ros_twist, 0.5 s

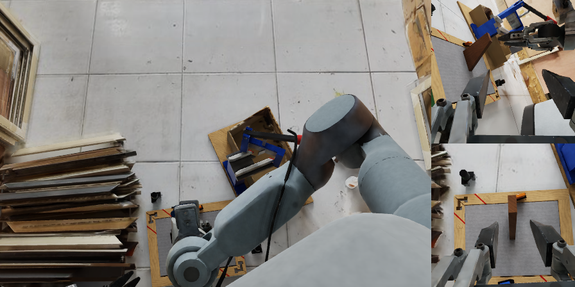R 311 -23 143, 39 -15 -91, -37 -93 0, 38. L 263 153 174, 23 -97 -13, -45 -22 86, 59. Camera 105 27 1190, 32 -18 -93, -50 -87 0

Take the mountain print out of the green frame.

right_twist: {linear: {x: 0.021, y: -0.009, z: -0.051}, angular: {x: 0.01, y: -0.01, z: -0.02}}
right_gripper: {position: 0.030}
left_twist: {linear: {x: 0.000, y: 0.000, z: 0.000}, angular: {x: 0.00, y: 0.00, z: 0.00}}
left_gripper: {position: 0.060}
